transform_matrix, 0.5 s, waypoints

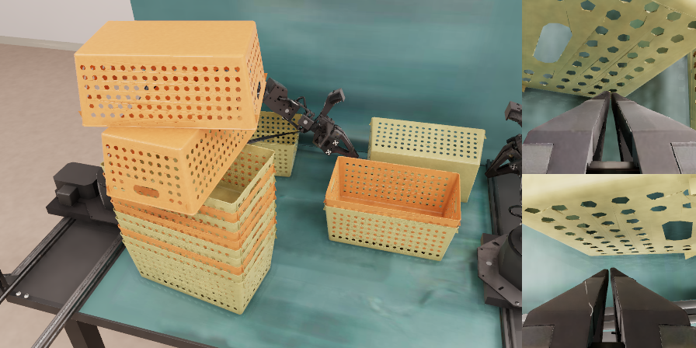R 274 -393 81, -6 68 -73, 99 -7 -15, 0. L 270 -61 79, -5 -87 -50, -94 -12 31, 0. Camera -789 -166 807, 75 26 -60, 30 -95 -4
right matrix: 0.157 0.986 -0.060 0.274 0.727 -0.074 0.683 -0.393 0.669 -0.151 -0.728 0.081; gripper: 0.000
left matrix: 0.322 -0.945 -0.055 0.270 -0.486 -0.116 -0.866 -0.061 0.812 0.306 -0.497 0.079; gripper: 0.000

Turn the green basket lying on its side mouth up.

right matrix: 0.135 0.990 -0.039 0.277 0.731 -0.073 0.678 -0.372 0.669 -0.120 -0.734 0.081
left matrix: 0.313 -0.948 -0.049 0.274 -0.478 -0.113 -0.871 -0.084 0.820 0.296 -0.489 0.077
